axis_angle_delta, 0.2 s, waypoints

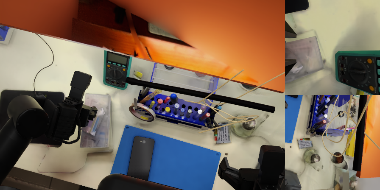R 258 -222 296, 58 10 -81, 18 -98 0, 107. L 307 245 82, 34 -3 -94, -7 -100 1, 38. Camera 163 20 1192, 20 6 -98, 26 -97 0

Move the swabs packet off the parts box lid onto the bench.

left position: -0.5 -0.3 -0.2; rotation: 0.80 -0.01 -0.60 0.7; gripper: 7.2
